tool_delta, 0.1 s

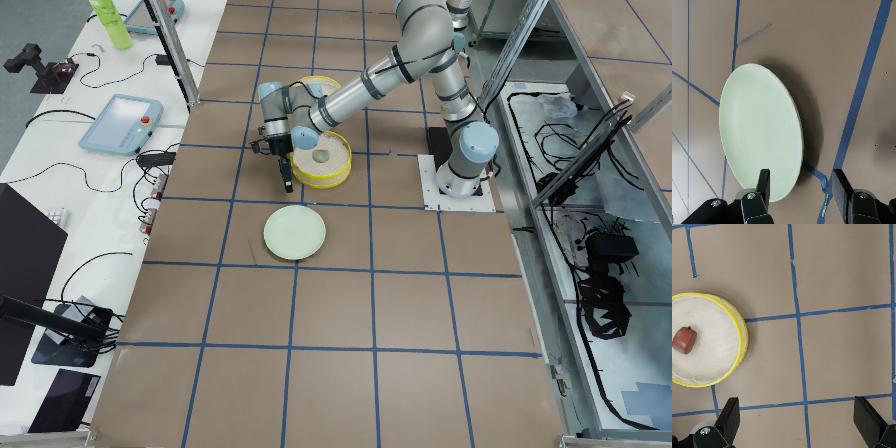R -5 673 1353, 0 100 0, 11 0 99, 89. L -114 936 662, 17 71 -68, -16 70 69, 52. Camera 1012, 4 87 49, 100 -5 0

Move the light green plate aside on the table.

L509500518505500498499
